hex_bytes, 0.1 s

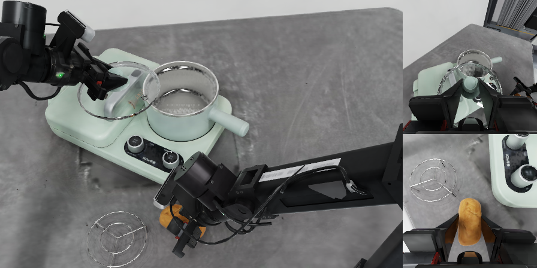R -37 732 360, -46 85 24, 45 0 89, 40. L -154 539 554, 67 59 45, 60 -8 -79, 30. Camera 763, 0 79 61, 100 0 0

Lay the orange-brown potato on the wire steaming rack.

8427FF7718017EB800FFF89E85A8F98047FA7DAFFF
